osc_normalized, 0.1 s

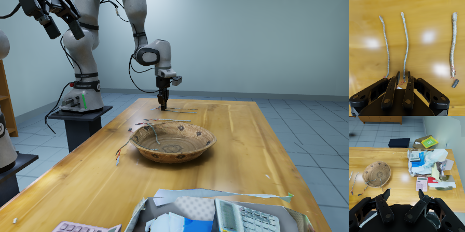R 342 -362 387, 44 -2 -90, 0 -100 2, 89. L 371 417 20, 0 1 -100, -9 -100 -1, 29. Camera 646 -858 391, -16 94 -31, 99 17 0

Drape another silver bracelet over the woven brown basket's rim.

[0.000, 0.000, 0.000, 0.000, 0.000, 0.000, -1.00, -0.001, 0.000, -0.009, 0.000, 0.000, 0.000, 0.36]
